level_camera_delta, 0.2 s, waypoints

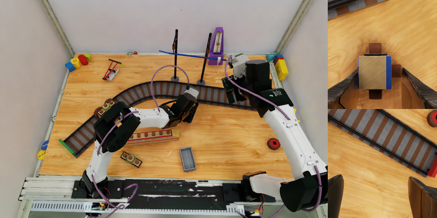R 267 706 505, -9 63 77, 93 -23 30, 71. L 90 931 535, 38 64 66, 87 -1 -49, 42. Camera 953, -2 86 51, 100 2 0

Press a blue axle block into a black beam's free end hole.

R500500500501500500501 L487439508508521483487
